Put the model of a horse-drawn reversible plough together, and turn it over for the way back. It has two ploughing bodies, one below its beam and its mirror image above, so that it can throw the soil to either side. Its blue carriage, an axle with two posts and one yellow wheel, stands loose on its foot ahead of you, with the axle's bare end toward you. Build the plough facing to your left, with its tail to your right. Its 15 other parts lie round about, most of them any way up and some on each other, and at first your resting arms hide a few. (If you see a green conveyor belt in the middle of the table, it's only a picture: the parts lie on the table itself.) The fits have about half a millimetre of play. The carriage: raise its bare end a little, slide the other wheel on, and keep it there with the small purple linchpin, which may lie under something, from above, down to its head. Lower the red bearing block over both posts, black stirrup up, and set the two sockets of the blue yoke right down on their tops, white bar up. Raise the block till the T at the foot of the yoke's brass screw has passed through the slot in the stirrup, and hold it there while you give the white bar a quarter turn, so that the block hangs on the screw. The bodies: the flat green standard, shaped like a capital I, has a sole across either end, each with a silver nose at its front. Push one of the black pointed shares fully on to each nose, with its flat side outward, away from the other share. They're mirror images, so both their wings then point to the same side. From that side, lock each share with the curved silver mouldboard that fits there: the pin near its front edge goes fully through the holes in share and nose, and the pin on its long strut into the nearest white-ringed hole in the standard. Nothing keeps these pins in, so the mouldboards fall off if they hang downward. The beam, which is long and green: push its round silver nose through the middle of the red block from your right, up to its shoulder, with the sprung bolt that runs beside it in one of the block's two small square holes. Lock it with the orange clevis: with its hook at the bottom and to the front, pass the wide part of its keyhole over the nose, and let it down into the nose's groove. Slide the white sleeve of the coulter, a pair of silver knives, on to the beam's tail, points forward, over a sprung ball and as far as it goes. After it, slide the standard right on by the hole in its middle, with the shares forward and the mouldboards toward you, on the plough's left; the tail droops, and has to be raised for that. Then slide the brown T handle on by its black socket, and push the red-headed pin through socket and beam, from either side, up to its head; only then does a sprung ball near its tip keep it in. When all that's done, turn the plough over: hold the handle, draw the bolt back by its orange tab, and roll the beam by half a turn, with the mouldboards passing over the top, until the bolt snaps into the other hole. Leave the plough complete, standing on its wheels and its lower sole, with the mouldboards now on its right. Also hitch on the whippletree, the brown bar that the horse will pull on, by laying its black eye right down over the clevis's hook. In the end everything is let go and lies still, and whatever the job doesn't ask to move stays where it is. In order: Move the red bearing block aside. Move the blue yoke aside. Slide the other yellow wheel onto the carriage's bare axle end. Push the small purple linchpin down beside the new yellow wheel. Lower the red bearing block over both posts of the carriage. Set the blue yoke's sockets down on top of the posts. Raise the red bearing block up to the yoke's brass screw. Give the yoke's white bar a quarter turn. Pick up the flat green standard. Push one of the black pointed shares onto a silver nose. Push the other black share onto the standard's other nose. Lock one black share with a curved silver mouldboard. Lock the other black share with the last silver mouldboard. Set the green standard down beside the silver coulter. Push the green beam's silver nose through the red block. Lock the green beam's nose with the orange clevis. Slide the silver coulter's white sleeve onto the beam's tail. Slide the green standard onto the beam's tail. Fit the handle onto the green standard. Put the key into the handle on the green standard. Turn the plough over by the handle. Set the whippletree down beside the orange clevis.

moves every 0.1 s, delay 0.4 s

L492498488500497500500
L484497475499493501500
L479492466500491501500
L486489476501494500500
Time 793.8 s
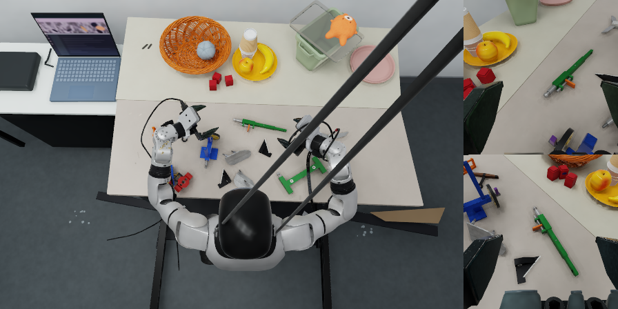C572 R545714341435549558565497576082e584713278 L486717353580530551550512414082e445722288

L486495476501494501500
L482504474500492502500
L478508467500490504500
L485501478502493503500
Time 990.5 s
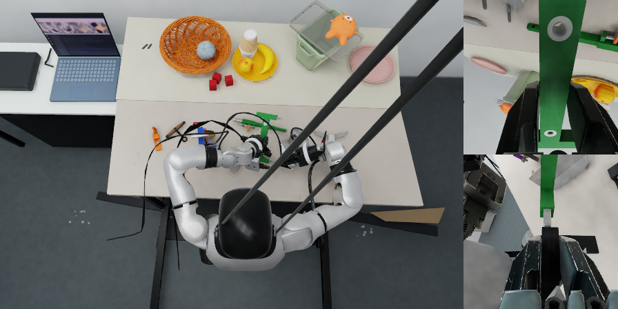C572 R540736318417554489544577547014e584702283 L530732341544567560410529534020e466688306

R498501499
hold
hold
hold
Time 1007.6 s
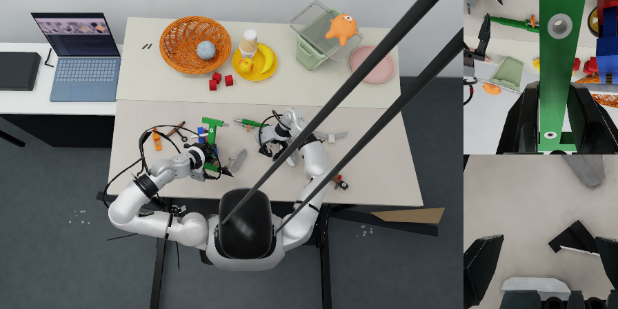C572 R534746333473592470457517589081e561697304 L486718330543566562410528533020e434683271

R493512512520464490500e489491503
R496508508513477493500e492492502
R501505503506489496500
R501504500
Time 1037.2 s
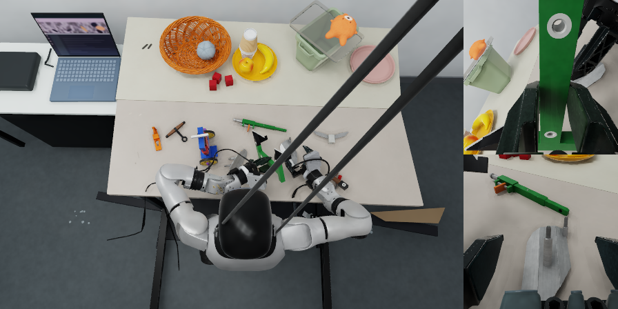C572 R558749335455531583588503547081e589704268 L537733320586514550525573436020e455711301

R500503502500500499460
R499505503500500499460
R498505503500501500476
R498505504501501500488
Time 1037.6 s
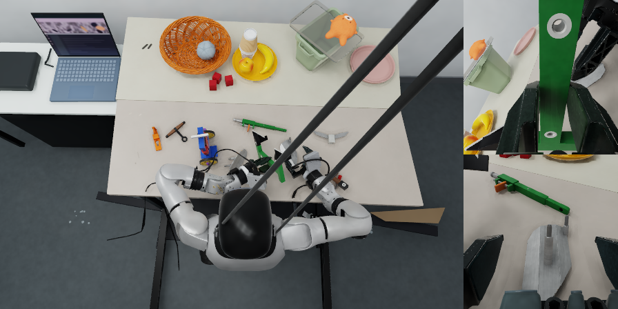C572 R558750334454532583588503547081e589704268 L537733320586514550525573436020e455711301

R498506505
R497506506
R497504506
R497505505
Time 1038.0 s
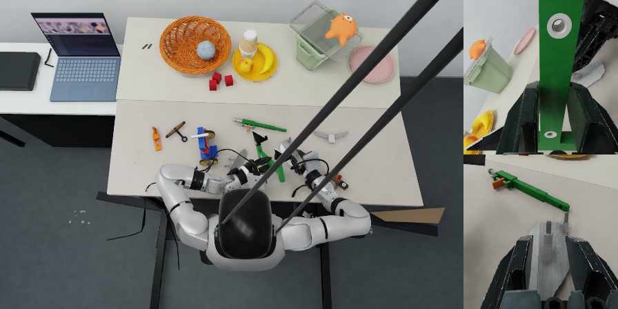C572 R558751335455532583588503547028e589705268 L537733320586514550525573436020e455711301

R497506505
R497506506
R498504505
R497504505
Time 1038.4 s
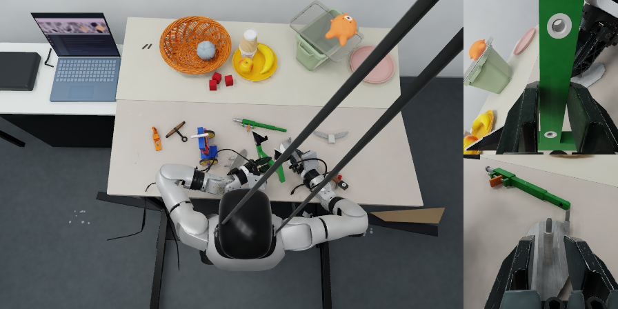C572 R557753336456532584589502546025e588708269 L537733320586514550525573436020e455711301

R497505505
R495506506
R497505505
R497502503500499500475
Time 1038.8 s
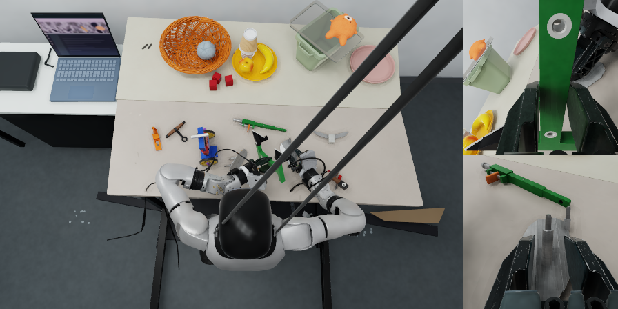C572 R557755338456532584589502545025e587711270 L537733320586514550525573436020e455711301

R498500502500499500475
R498499502500499500487
R498500501500499500492
R498499501500499501492
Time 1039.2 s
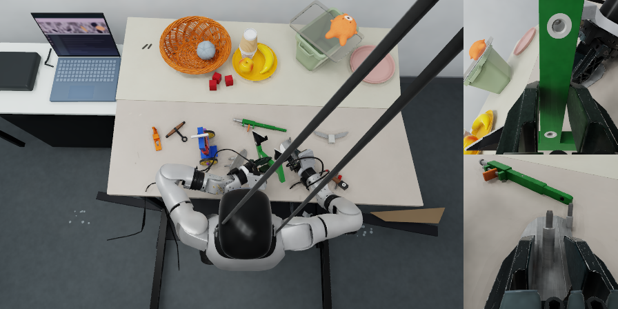C572 R556758339456532584589502545019e586713271 L537733320586514550525573436020e455711301

R499499501500500501492
hold
hold
hold
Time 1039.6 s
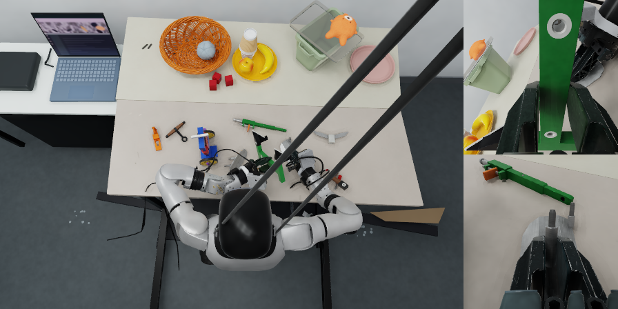C572 R556758339456532584589502546009e586713271 L537733320586514550525573436020e455711301

hold
R500486500502500499492 L509495510489499494490
R500472500504500497492 L518491519478498489490
R501464499514499488492 L523487529470496485490
R499464499523499481492 L523485532468496484490
R498466498530497476492 L514489523478496488490
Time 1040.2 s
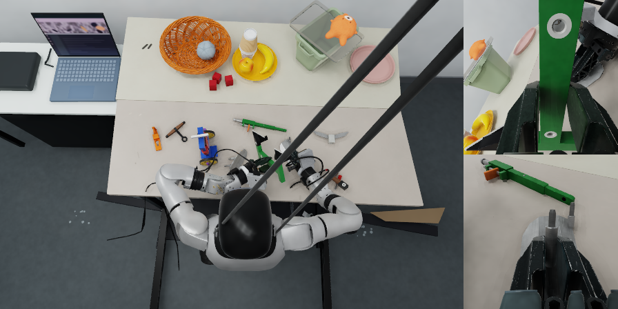C572 R556757339455532584589502546009e587712271 L537733320586514549525572436020e456711301

R500467497531497474492 L505493514489497493490
R501470496531498473492 L500497506497499498490
R502470496531499473492 L500497503
R502471496531498473492 L500497502
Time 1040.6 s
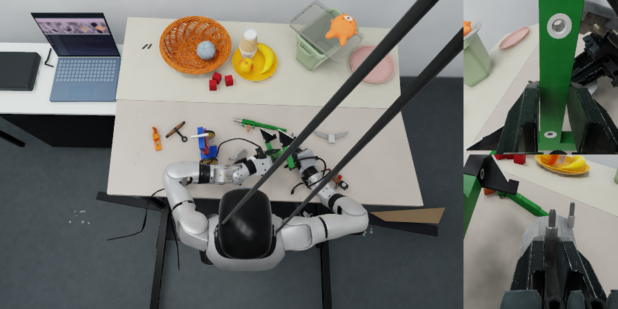C572 R557748339459527587588487545009e588707270 L544730326587516547535547419020e460713302

R503471496531499472492 L500497502
R503471496531499472492 L500497502
R503471496531499473492 L500498502
R502472496531499473492
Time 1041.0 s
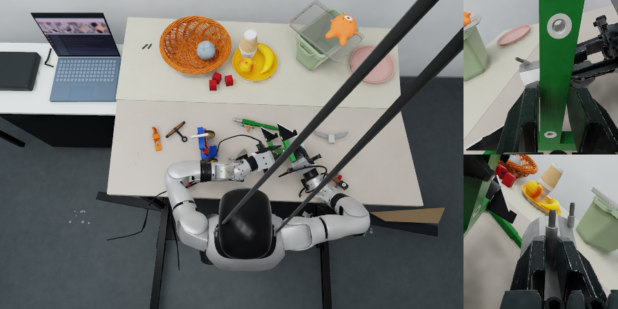C572 R557736339462502593575442532009e589705270 L546729329587516547539538416020e461714302

R503472496531500473492
R501471496531500473492
R499470495531499473492
R491478493522500481492
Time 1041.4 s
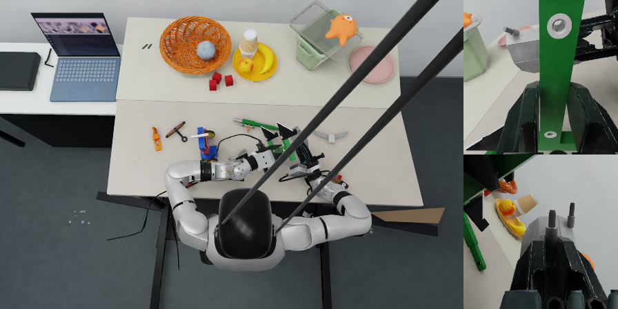C572 R557726337458481589552415506009e589704269 L546729330587515547539537416020e461713302

R483486490513500489492
R486492493506500496492
R494496496503500498492
Re501503496
